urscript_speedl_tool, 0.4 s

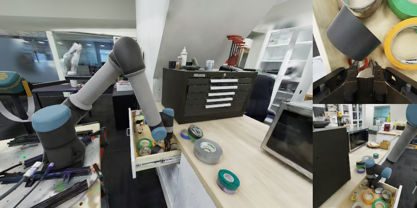R 88 579 590, 1 98 -17, -7 17 98, 28. Camera 462, 1 36 93, 100 -2 0

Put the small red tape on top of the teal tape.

speedl(in_tool([0.000, 0.006, 0.024, 0.00, 0.00, 0.00]), a=5)
rq_move(171)
